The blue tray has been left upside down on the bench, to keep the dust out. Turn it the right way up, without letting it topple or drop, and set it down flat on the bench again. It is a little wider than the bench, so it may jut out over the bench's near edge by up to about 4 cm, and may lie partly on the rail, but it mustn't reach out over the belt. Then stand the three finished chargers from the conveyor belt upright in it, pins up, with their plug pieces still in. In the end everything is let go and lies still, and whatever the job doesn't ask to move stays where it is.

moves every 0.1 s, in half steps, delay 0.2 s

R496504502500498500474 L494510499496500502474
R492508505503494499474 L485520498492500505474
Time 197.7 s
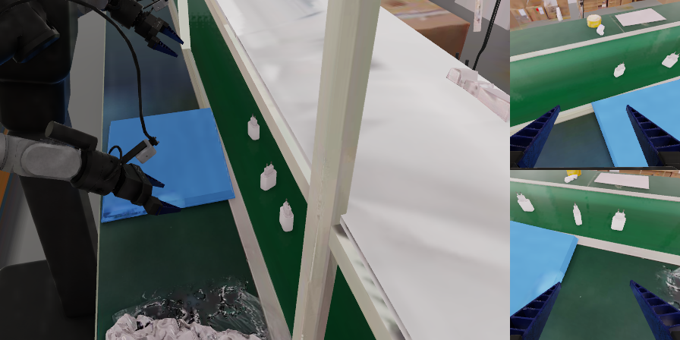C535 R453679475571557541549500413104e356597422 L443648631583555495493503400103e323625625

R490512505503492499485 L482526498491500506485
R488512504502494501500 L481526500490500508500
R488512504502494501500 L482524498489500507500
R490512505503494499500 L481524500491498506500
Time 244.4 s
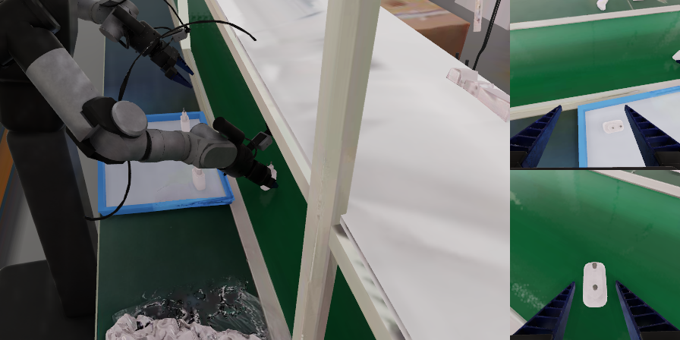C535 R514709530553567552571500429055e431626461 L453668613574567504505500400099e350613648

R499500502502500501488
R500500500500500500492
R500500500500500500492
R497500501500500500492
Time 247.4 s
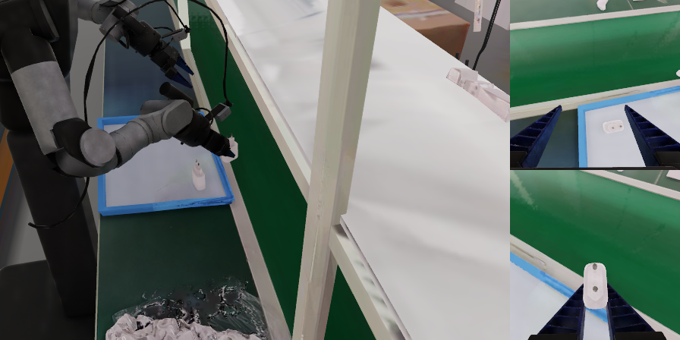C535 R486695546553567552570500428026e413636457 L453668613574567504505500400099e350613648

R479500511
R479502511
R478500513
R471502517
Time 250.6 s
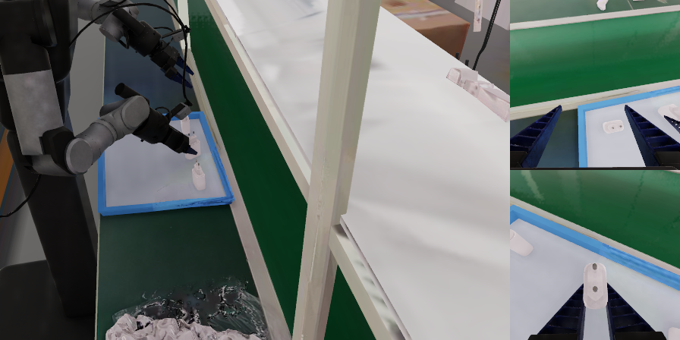C535 R457703561554567551568500427026e396645467 L453668613574567504505500400099e350613648

R496510502
R496510502
R496510502
R496506502502500501530e508498498
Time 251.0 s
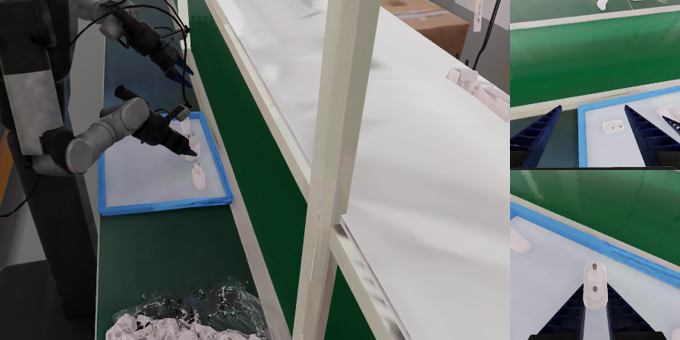C535 R457704561555567551568499427026e395645467 L453668613574567504505500400099e350613648

R497502501499500502530e509498496
R498502499497498501521
hold
hold
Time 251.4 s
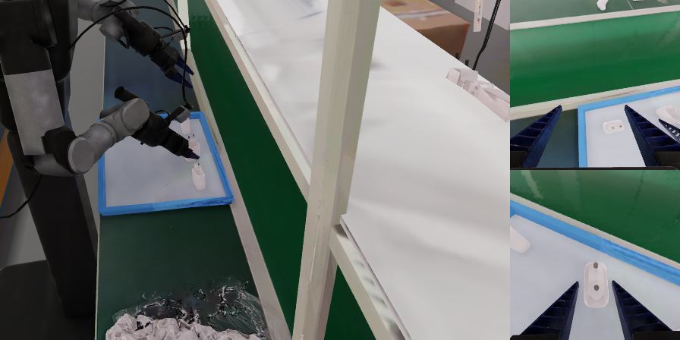C535 R457705561554567550568500427053e396645467 L453668613574567504505500400099e350613648

hold
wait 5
R509458508
R518416516
R536390534
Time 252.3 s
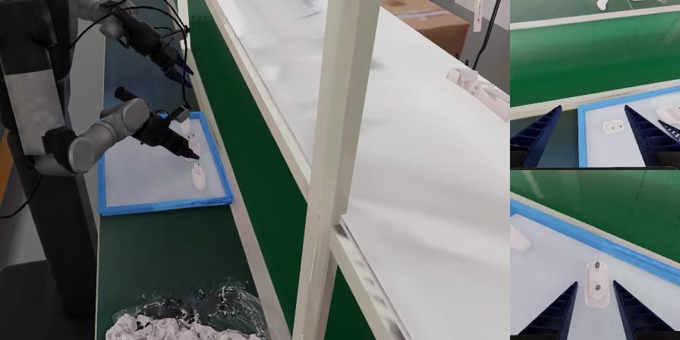C535 R456704561554568550568500427054e398644468 L453668613574567504505500400099e350613648

R545392542
R541394509504500498540
R534402464504502498540
R522416436501502498532
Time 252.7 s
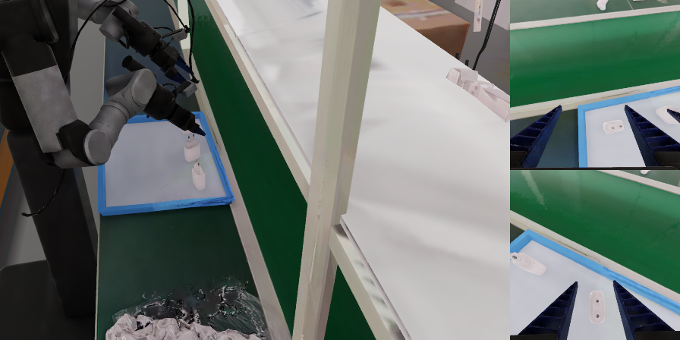C535 R462685566553568550569500427061e406643471 L453668613574567504505500400099e350613648

R511422436501500498513e522480448
R505454461501500498505
R505482491
hold
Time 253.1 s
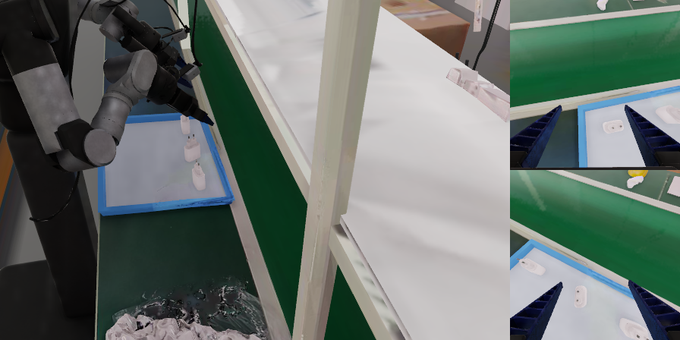C535 R466669555554568550569500427099e411640464 L453668613574567504505500400099e350613648

hold
hold
hold
hold
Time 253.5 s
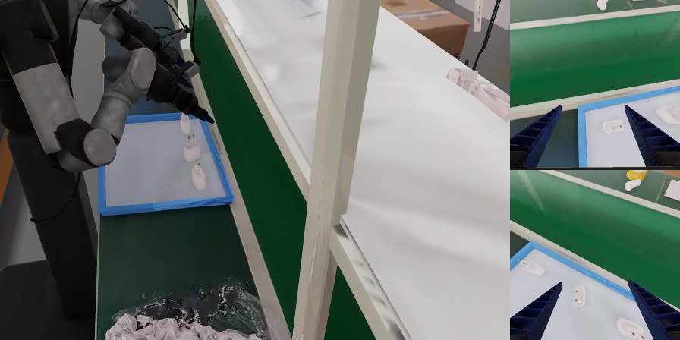C535 R466668555554567551569500427100e411639463 L453668613574567504505500400099e350613648

hold
hold
hold
hold
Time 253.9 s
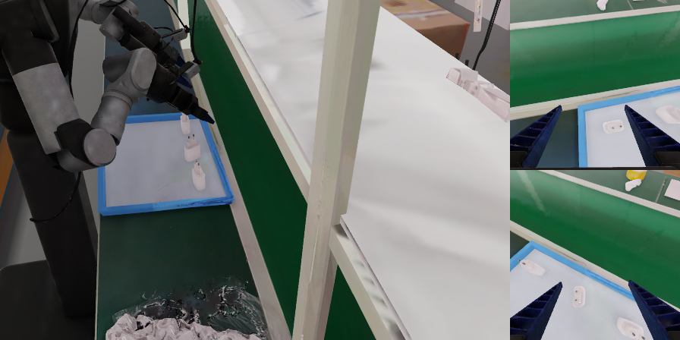C535 R466668555554567551569500427100e411639463 L453668613574567504505500400099e350613648

hold
hold
hold
hold
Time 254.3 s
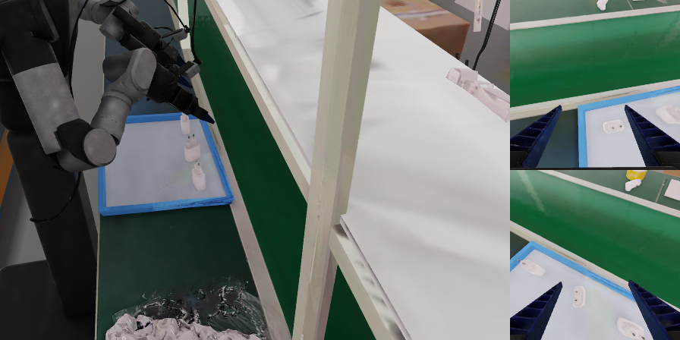C535 R466668555554567551569500427100e411639463 L453668613574567504505500400099e350613648

done
